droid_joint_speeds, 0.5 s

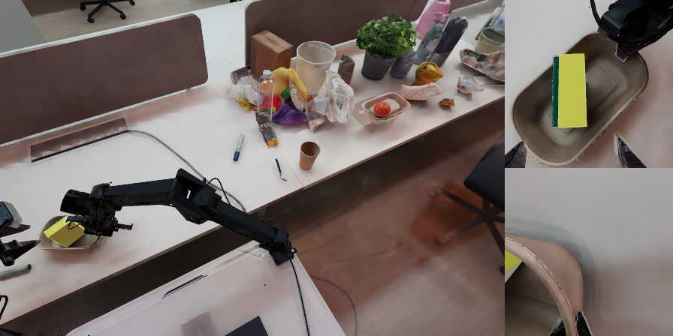R joints 57 136 118 -46 -2 84, 305 175 40, 18 37 -91, -42 -81 -41, 5. L joints 21 95 75 -69 41 90, 321 310 145, 25 -60 -76, -93 -37 -2, 57. Camera -202 -86 862, 51 -28 -82, -46 -89 1

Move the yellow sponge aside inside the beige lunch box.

[0.00, -0.01, -0.01, 0.01, 0.02, 0.00, 0.99, -0.15, 0.07, -0.21, 0.41, -0.01, -0.20, 0.36]
